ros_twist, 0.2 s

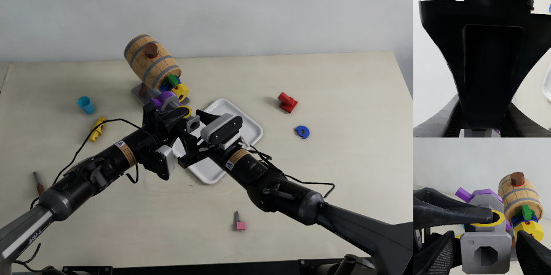R 319 26 285, 73 66 -15, 64 -75 -16, 59. L 330 46 283, 64 -75 -17, -24 2 -97, 34. Camera 2 -4 857, 44 -1 -90, -3 -100 0

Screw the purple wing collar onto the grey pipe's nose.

right_twist: {linear: {x: 0.026, y: 0.021, z: -0.003}, angular: {x: 0.00, y: 0.00, z: 0.00}}
right_gripper: {position: 0.058}
left_twist: {linear: {x: 0.000, y: 0.000, z: 0.000}, angular: {x: 0.00, y: 0.00, z: 0.00}}
left_gripper: {position: 0.021}
